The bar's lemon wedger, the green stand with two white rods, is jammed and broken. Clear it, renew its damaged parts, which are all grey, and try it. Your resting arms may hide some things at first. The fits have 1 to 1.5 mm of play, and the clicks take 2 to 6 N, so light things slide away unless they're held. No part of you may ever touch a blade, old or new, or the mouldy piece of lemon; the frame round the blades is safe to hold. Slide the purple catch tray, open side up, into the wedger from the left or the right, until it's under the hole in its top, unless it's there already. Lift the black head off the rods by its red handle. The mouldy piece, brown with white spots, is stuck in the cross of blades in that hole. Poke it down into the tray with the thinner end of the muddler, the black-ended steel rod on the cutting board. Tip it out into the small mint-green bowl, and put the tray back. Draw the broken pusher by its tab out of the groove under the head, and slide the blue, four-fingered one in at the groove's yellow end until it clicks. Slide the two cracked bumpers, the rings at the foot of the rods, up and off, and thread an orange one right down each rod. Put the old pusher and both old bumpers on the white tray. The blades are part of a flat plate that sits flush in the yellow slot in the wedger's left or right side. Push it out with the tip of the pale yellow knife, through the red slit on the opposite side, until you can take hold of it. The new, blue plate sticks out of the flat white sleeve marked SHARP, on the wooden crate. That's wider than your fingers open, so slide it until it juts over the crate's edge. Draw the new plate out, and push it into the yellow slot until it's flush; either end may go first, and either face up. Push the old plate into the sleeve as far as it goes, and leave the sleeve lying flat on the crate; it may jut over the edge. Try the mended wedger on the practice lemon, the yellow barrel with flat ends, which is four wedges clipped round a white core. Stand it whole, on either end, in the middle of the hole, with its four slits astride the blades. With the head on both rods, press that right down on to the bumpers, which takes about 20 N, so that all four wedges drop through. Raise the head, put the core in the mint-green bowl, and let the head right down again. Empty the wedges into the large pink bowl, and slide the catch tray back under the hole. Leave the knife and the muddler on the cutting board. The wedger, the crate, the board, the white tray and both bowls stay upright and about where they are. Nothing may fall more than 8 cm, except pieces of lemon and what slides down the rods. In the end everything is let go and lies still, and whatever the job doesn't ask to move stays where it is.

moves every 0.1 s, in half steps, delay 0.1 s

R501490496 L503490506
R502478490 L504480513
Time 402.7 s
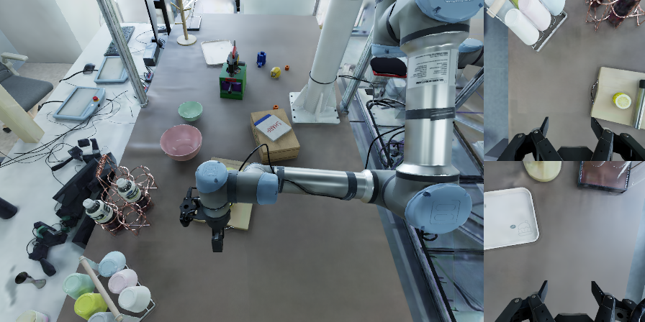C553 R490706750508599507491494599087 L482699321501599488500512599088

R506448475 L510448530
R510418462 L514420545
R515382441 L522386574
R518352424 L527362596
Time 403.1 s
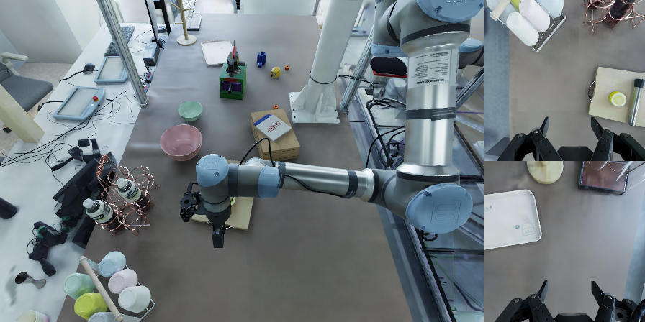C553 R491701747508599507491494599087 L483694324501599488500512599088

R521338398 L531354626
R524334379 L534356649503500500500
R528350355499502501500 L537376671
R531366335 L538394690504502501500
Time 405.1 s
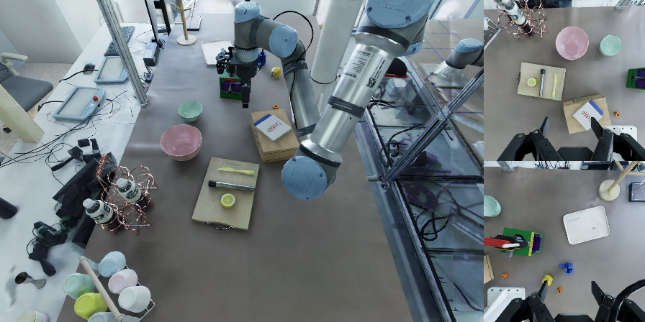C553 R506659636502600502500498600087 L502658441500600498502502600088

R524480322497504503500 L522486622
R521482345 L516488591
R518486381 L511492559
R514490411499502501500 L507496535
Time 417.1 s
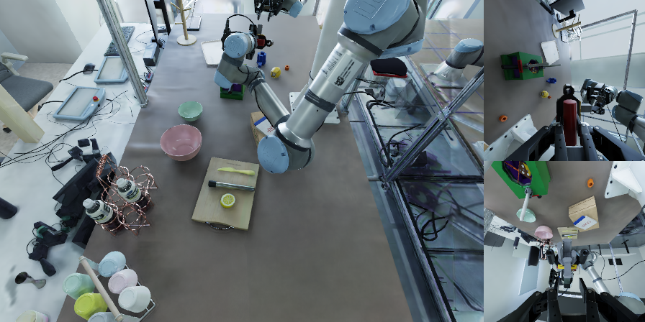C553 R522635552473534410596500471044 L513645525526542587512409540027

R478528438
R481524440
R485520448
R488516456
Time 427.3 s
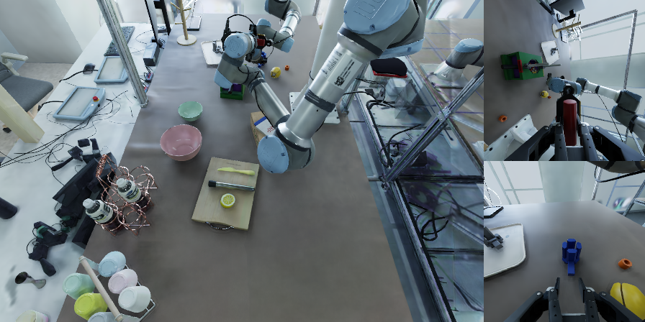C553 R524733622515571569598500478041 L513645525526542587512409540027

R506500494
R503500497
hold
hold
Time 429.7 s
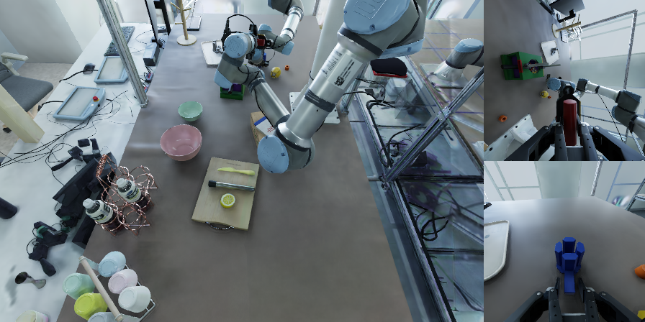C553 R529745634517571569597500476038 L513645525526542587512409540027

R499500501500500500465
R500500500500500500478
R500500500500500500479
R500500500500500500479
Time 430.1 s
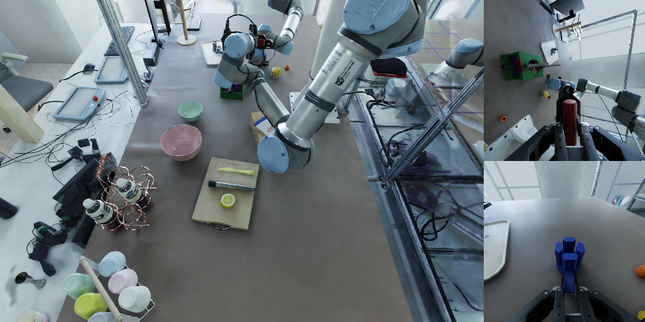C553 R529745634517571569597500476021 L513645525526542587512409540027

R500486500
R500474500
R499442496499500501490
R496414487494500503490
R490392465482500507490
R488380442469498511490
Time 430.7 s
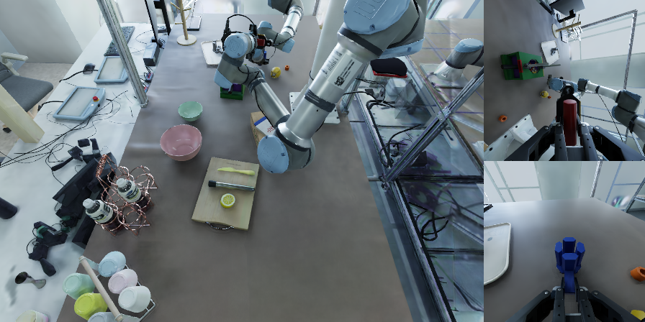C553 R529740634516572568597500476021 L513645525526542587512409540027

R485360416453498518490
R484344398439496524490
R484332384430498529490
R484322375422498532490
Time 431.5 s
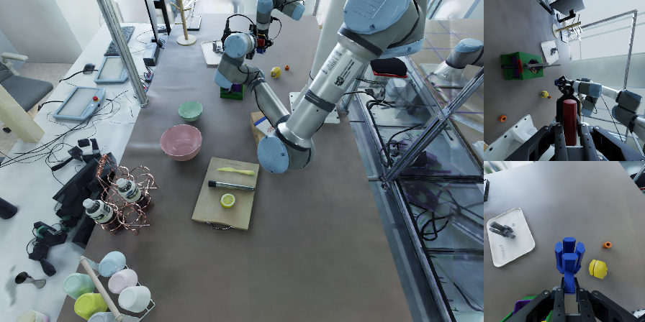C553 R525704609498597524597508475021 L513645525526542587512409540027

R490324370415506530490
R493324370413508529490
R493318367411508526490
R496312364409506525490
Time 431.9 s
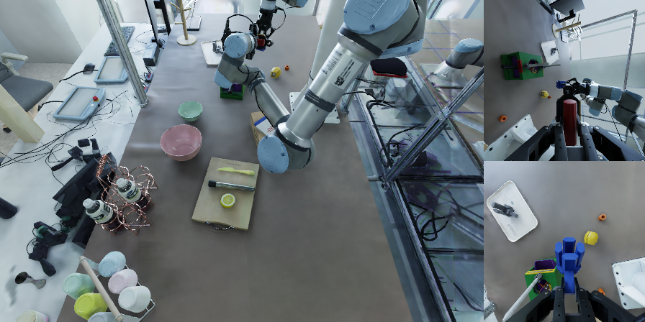C553 R524683594485598489594511469021 L513645525526542587512409540027

R497306366406504522490
R497302366405502520490
R497308374411500518490
R497316383415496516490
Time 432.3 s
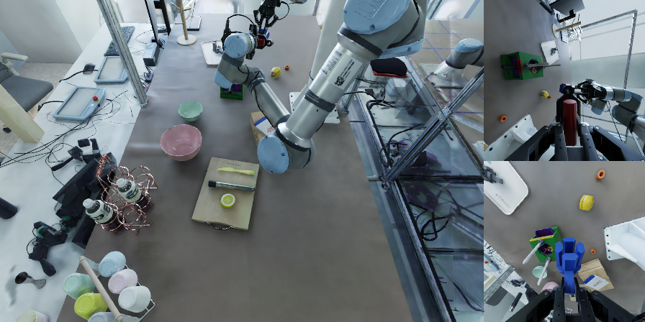C553 R523661577475585454593507463021 L513645525526542587512409540027

R497324391421492516490
R492332395426490516490
R491342402432488516490
R490350407436486518490
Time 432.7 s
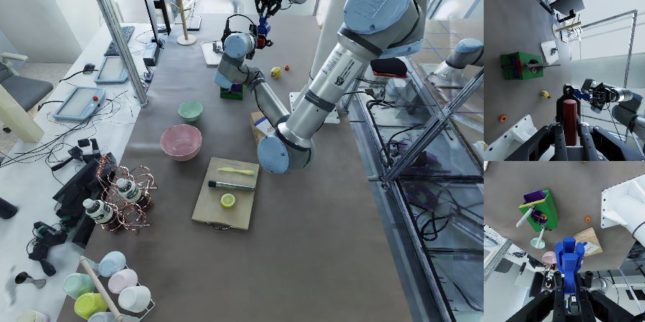C553 R522640563471563428593501464021 L513645525526542587512409540027

R491370422448486515490
R491390433456488515490
R492430446469490511490
R492466455477492508490
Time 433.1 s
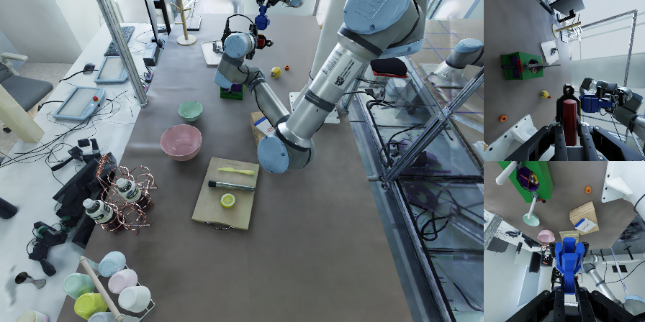C553 R521624553472543414595500469021 L513645525526542587512409540027

R492496463486496506490
R493514470491498503490
R496516479
R499512487
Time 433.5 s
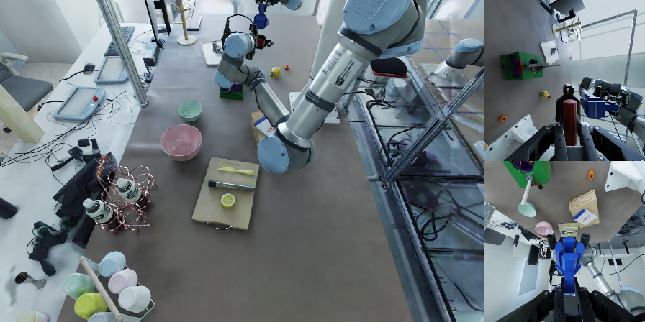C553 R520622548473536410596500471021 L513645525526542587512409540027

R500508492
R500502494
R500500497
hold
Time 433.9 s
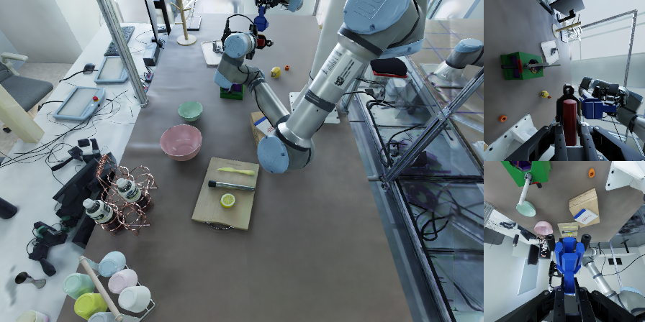C553 R520624547473535410596500471021 L513645525526542587512409540027

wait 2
R500506497
R499512493500498503490
R499518490
R497522489
R497524489
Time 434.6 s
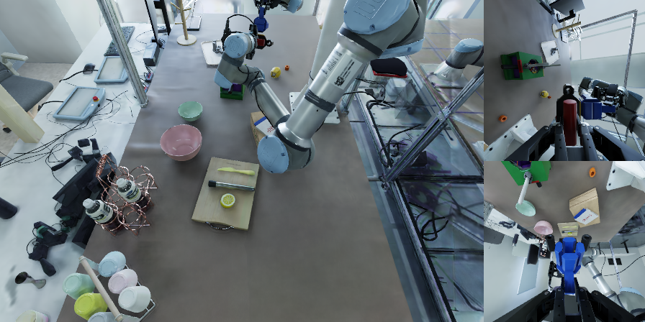C553 R519625546473534410596501472021 L513645525526542587512409540027

R497526489
R497526489
R497526489
R497528489
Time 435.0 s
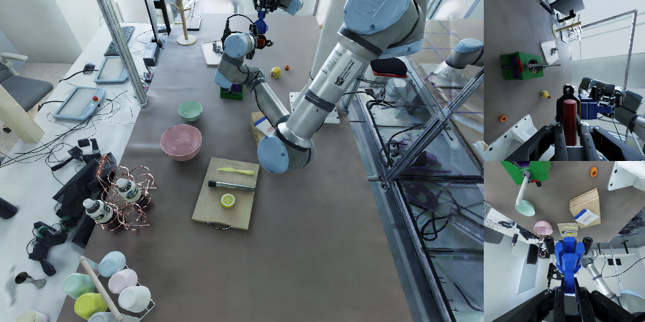C553 R519628545474534410596501472021 L513645525526542587512409540027

R496532487
R494536486
R494540486
R494542486
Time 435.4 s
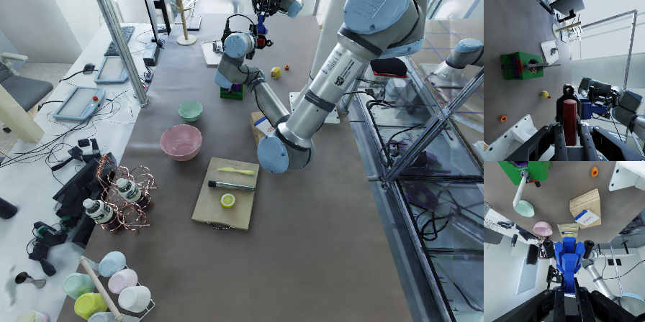C553 R519631543474534410596501472021 L513645525526542587512409540027

R494542483
R496544484
R496544484 L500494503
R493542482 L501494504
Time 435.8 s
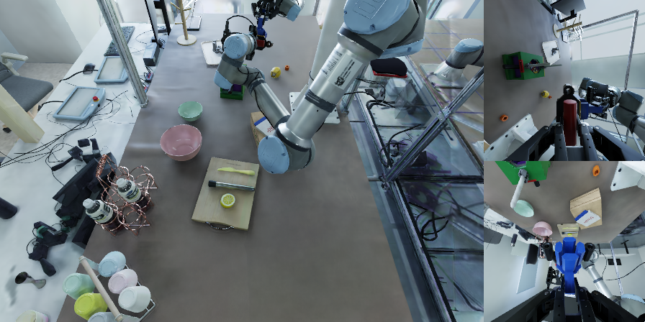C553 R518635542474534410596501472021 L513646525526542587512409540027

R495532480
R496524484
R497518489
R499514493
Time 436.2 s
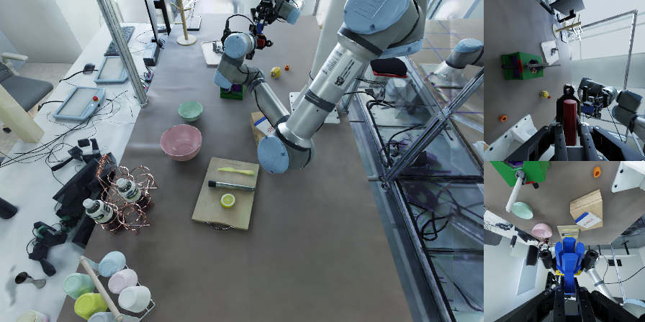C553 R518639540474534410596501472021 L513645525526542587512409540027

R499510496
R499506499
hold
hold
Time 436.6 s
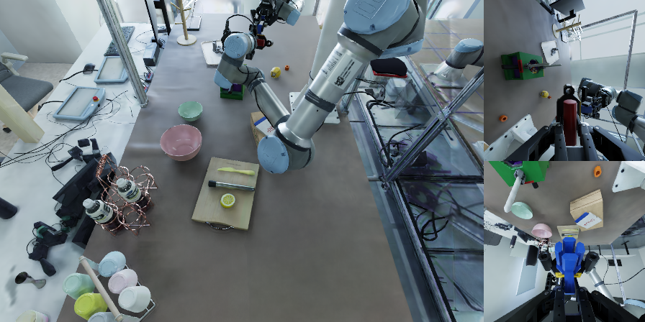C553 R518640540474534410596501472021 L513646525526542587512409540027

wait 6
R499504499
R499506499
R499506499
R499506499
R499506499
R499506499
R500504500
R500504500
R500504500
R500504500
R500504500
R500504500
R500504500
R500504500
R500504500
R500506497
R500508497
R500508497
R500508497
R500508497
R499508499
R499508499
R499508499
R499508499
R499506499
R499506499 L501496501
R499506499 L501496501
R499506499 L501496501
R499506499 L501496501
R499506499 L501496501
R499506499501500499521 L501496501
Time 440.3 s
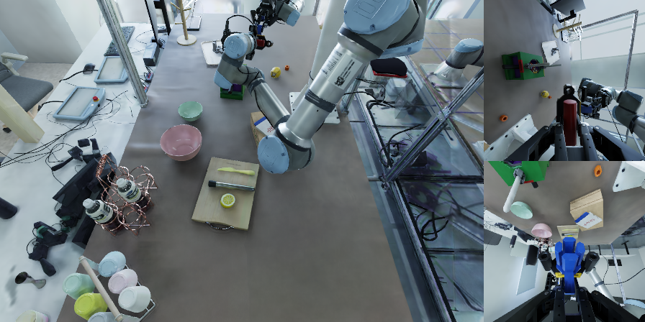C553 R517640540474534410596501472021 L513646525526542587512409540027

R499506499501500499521 L501496501
R500506500501500499521 L503496503
R500506500501500499521 L503496503
R500506500501500499521 L503496503
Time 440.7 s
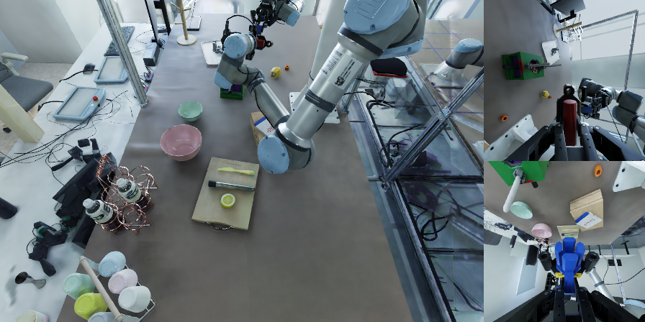C553 R517640539474534410596501472028 L513646525526542587512409540027

R500502500500500500506
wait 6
R503496511
R507492521
R515482550501500501500
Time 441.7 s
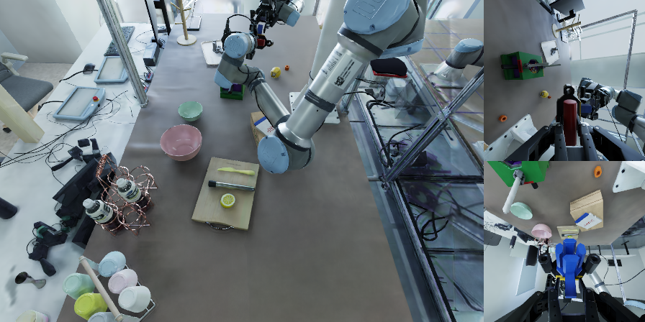C553 R517641540474534410596501472042 L513645525526542587512409540027

R522472574
R520476586507500510500 L500502489497498500490
R519484588510498518500 L502502479496496499490
R509506578520496534500 L508504448490490496490
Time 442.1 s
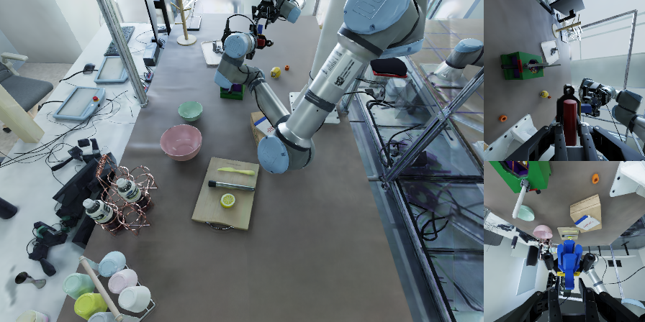C553 R519639547473535410596503472042 L514645525526542587512409540027

R499528565528492548500 L512506418486484494490
R491552562542488565500 L518506376477476494490
R487572561553484580500 L524506342470470493490
R484582564563478587500 L519508313462464495490
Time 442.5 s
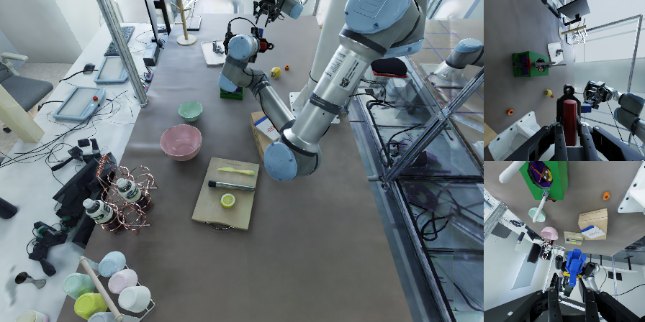C553 R520642556469539413594523476042 L515646517522546586507411546027

R484588569570474594500 L513512294456462498490
R485588573574468593500 L500516286450462501490
R487586575578466591500 L491520282448462504490
R489584578581462588500 L493520279446464505490
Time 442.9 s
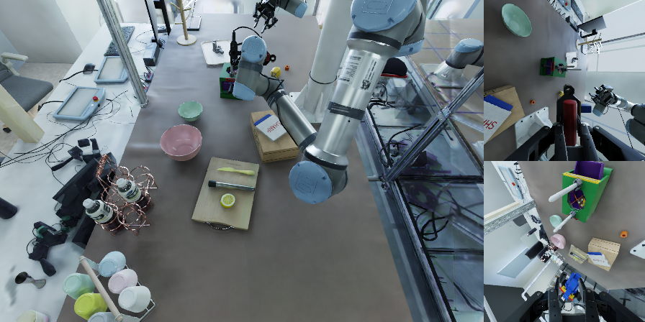C553 R518652563460548422580560497042 L516648493510560579499421561027

R491580579584458586500 L499518277445466504490
R494576582587454583500 L516512277445468501490
R495572583587452580500 L530508277445470498490
R496566585588450576500 L550502288449472494490
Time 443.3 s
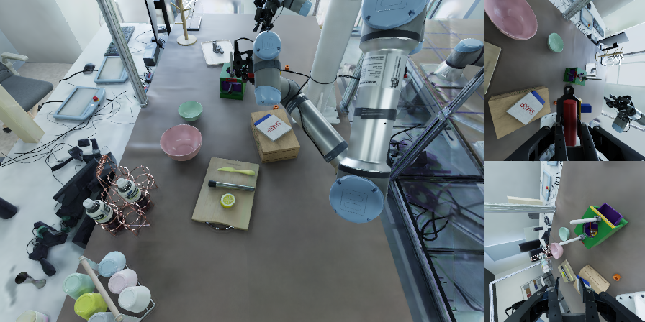C553 R517662573453558433551580533042 L516650467498577564490436576027

R498562586588448573500 L564496300452474491490
R498556586591444570500 L585502310456476487490
R499552588593442566500 L599508316458476483490
R499546588593440563500 L599534324458478480490
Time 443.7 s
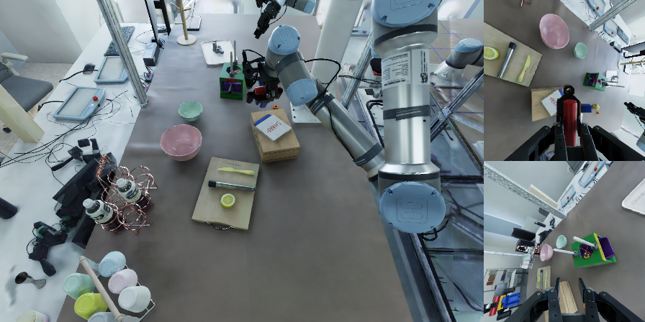C553 R516670583446564445516571569042 L523650442495589546479454586027

R499540588594440559500 L595560331458478480490
R499534582590442555500 L575600348456482481490
R499528576587444549500 L556634360458484483490
R499522565575450542500 L539664380461488486490
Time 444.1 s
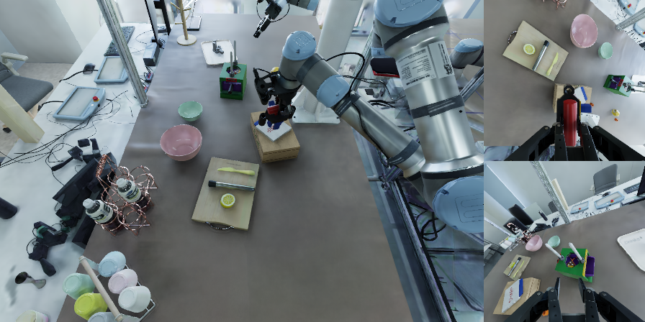C553 R516675593441569458481539590042 L533657422499596530468471590027

R500516557565456535500 L524684396463492488490
R500512542549466524500 L523694404468494493490
R500508531537474517500 L526700410470496495490
R500504520524484510500 L536698408476496498490
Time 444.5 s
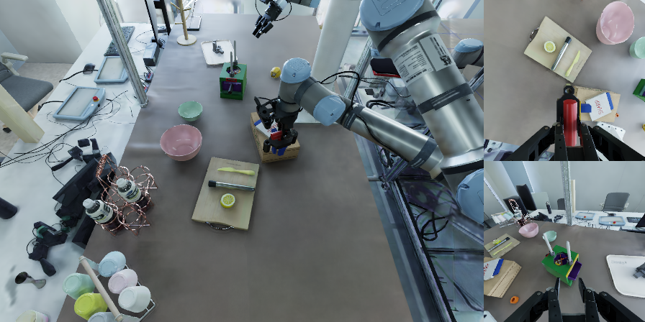C553 R516678600438570466460509591042 L537678409503599514464488592027

R500502511514490506500 L546692407479498501490
R500500506507496504500 L550672411483498503490
L552652416484498504490
L542630434490498504490
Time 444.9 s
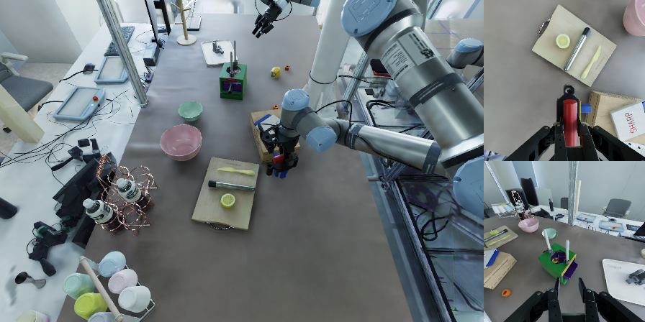C553 R516678602437571468455501590042 L541701399503600505463496593027

L530614451493498504490
L520594469
L511578480
L507560487
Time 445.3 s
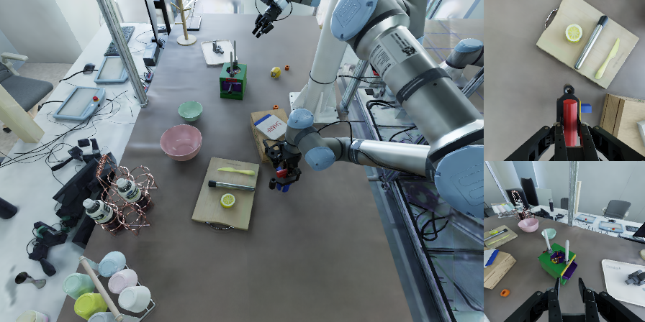C553 R516678602437571468455500589042 L545715393501600502462499593027

L503546494
L503532497
L501520499
L501512499
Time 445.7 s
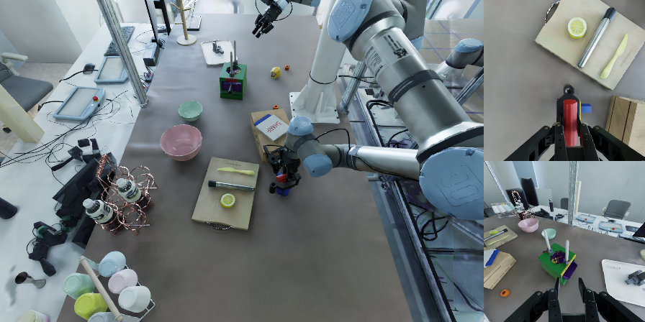C553 R516678602437571468455500589042 L546721392501600501462499593027

L501506499
hold
hold
hold
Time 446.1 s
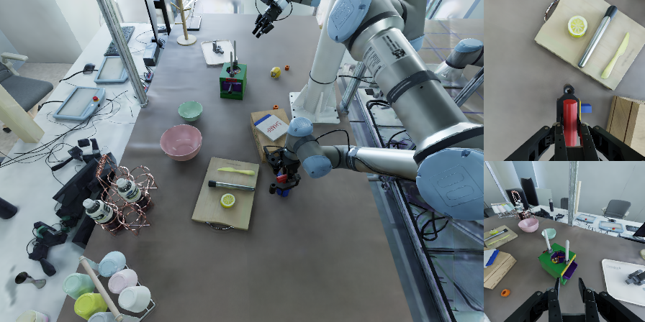C553 R516678602437571468455500590042 L546722392501600501462499593027

L500500497499500499525
L499500499499500499525
L499498499499500499525
L499498499500500500525
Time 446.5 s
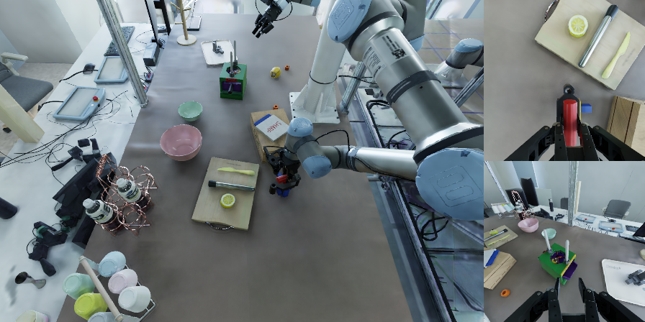C553 R516678602437571468455500590042 L546722392501600501462500593028

L500498500500500500522
L500498503500500500506
hold
hold
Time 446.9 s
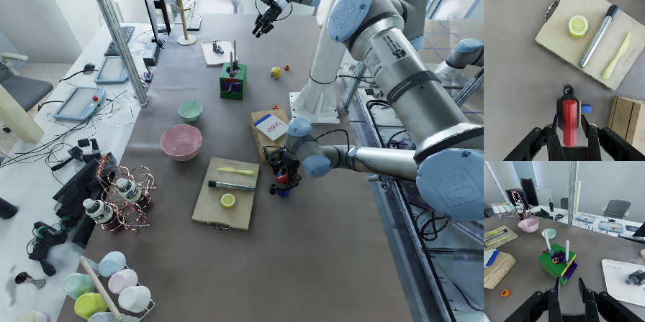C553 R516678602437571468455500590042 L546722392501600501462500593052

hold
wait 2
L500490500
L500478500
L497452500
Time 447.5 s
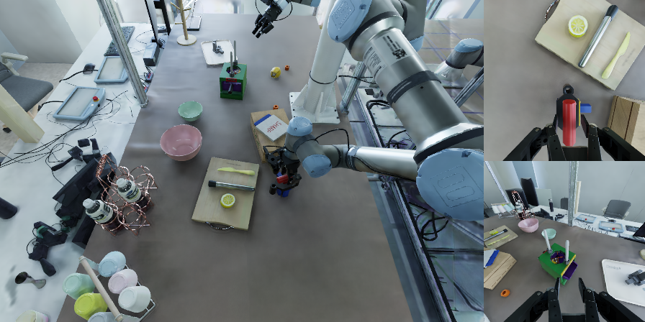C553 R516678602437571468455500590042 L546722392501600501462500593052

L494430497500502500500
L479430496497506497493
L465438495493510496493
L441456497489516491493
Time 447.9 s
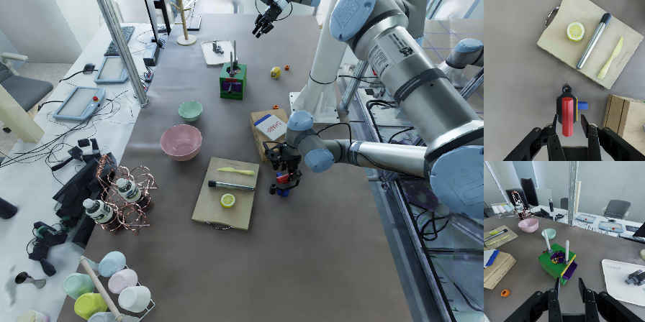C553 R516678602437571468455500590042 L545715392501600500463500593052

L418472499486522489490
L391494498485528481500
L370510493485532479500
L353530487485534473500
